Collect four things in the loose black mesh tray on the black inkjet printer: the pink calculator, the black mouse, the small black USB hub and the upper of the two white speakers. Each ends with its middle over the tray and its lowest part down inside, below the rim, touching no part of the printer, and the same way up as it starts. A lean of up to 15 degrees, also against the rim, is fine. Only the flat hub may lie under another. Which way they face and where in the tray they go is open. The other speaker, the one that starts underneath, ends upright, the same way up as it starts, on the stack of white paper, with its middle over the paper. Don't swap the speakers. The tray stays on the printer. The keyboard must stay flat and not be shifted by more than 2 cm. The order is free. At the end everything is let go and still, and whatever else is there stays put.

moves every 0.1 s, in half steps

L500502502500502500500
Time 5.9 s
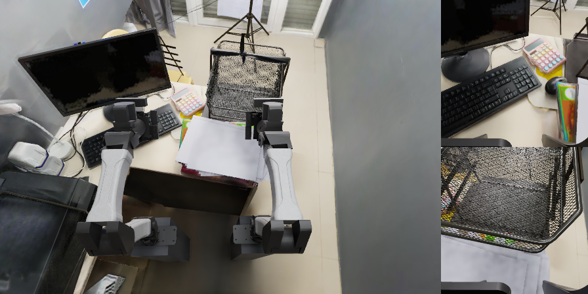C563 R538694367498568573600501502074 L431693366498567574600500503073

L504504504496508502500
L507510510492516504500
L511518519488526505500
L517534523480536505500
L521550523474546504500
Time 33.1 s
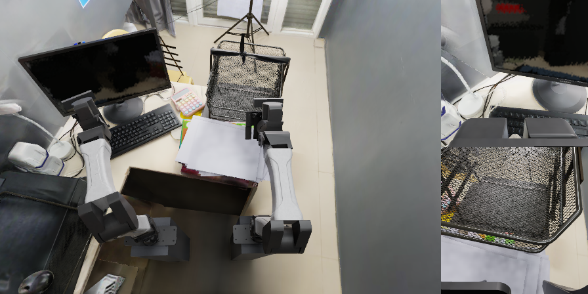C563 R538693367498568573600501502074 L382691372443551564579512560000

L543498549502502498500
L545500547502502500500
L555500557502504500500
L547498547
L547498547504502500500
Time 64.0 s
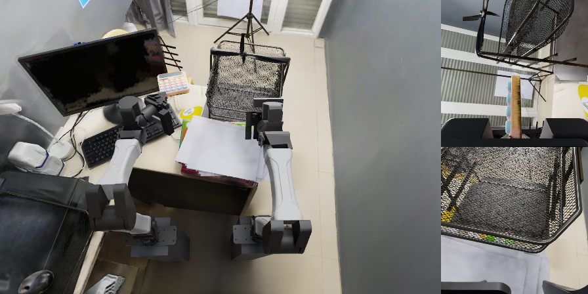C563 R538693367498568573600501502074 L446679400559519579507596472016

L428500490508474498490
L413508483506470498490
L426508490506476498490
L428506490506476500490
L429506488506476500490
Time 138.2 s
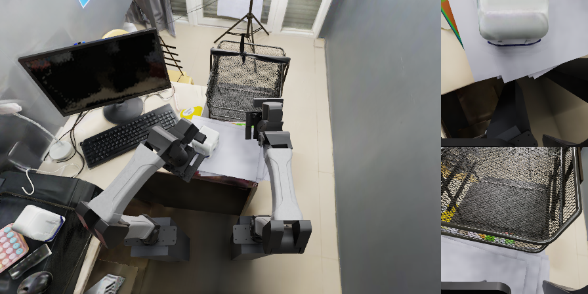C563 R538693367498568573600501502074 L465695322510598518586500449075

done
